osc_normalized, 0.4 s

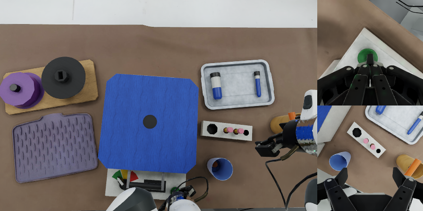R 449 -319 272, 0 0 -100, 56 -83 0, 87. L 252 -62 117, -1 0 -100, -56 83 1, 0. Camera 444 9 851, 16 -2 -99, 0 -100 2

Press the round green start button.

[0.000, 0.000, 0.000, 0.000, 0.000, 0.000, -0.99, -0.025, 0.065, 0.428, -0.005, -0.001, -0.003, 0.08]
